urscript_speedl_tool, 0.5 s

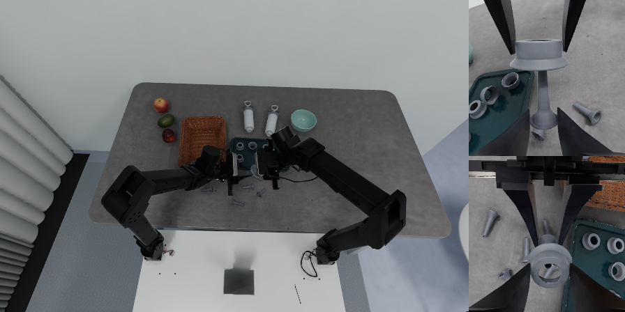R 94 776 440, -52 83 22, -8 -29 95, 32. L 56 831 454, 88 44 19, 5 31 -95, 20. Camera 953, 1 84 54, 100 -1 0

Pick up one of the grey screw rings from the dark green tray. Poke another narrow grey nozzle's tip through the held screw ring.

speedl(in_tool([0.000, 0.000, 0.000, 0.00, 0.00, 0.00]), a=5) # right
rq_move(255) # right
speedl(in_tool([0.061, -0.001, 0.003, 0.00, 0.00, 0.00]), a=5) # left
rq_move(255) # left
